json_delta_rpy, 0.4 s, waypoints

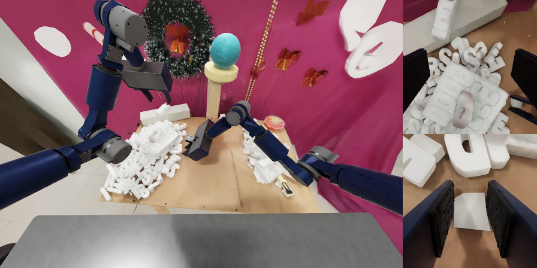R 481 67 17, 15 55 -82, 96 -26 0, 27. L 608 172 215, 37 -6 -93, -17 -98 0, 74. Base. Head 0 49. Camera 120 2 550, 66 -1 -75, -1 -100 0

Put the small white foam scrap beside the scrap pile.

{"right": {"position": {"x": -4.0, "y": -25.2, "z": 49.8}, "rotation": {"roll": 2.2, "pitch": -3.5, "yaw": -4.3}, "grip": 0.23}, "left": {"position": {"x": 0.0, "y": 0.1, "z": 0.0}, "grip": 0.87}}
